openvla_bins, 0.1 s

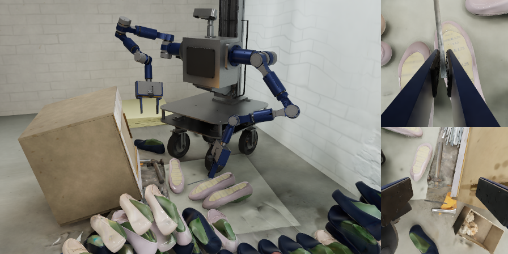R -236 -89 1928, 4 99 -11, -92 0 -40, 86. L 106 247 1727, -35 91 21, -15 -28 95, 7. Camera 960, 0 -94 -34

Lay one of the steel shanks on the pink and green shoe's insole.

128 128 128 128 128 128 255 142 125 137 133 138 128 0
